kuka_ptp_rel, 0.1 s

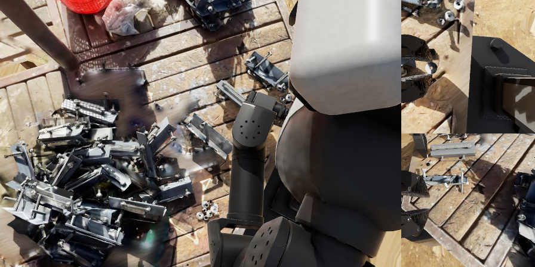R joints -28 -93 82 -105 -110 29 11, 157 -361 118, 4 50 -87, -18 -85 -50, 18. L joints -9 15 -69 -94 -74 -18 -80, 93 -74 29, -17 -10 -98, -6 99 -9, 20. Camera 171 210 1165, 7 -15 -99, -90 -45 0

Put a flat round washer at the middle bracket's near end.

R: GRIP(17.9)
L: PTP_REL {A1 -0.13, A2 -0.35, A3 -0.22, A4 0.63, A5 -0.08, A6 -0.16, A7 0.24}
L: GRIP(0.0)
